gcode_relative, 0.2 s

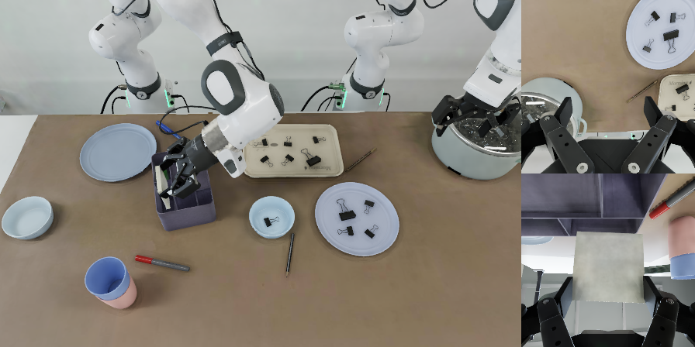R 552 -240 170, 19 -78 -59, 97 23 1, 77. L 529 424 307, -6 3 -100, -7 -100 -3, 88. Camera 1041 -33 886, -58 3 -81, 3 100 2

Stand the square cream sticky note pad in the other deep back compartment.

T1 G91 G1 X0.0 Y0.0 Z0.0 A0.0 B0.0 C0.0 S37.7
T2 G91 G1 X0.0 Y0.0 Z0.0 A0.0 B0.0 C0.0 S87.6
